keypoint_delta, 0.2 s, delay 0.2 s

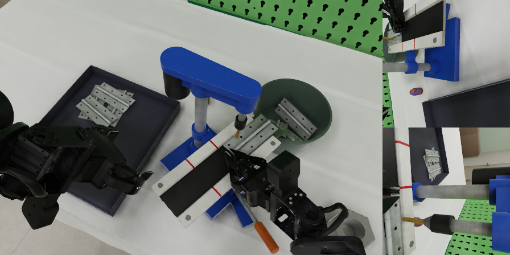R 86 607 289, -55 30 78, 82 0 58, 0. L -106 526 253, 49 76 42, -66 0 75, 104. Camera 772, 0 86 52, 100 0 0

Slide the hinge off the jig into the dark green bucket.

R549499543501502499501502499 L500500500497500503503500497
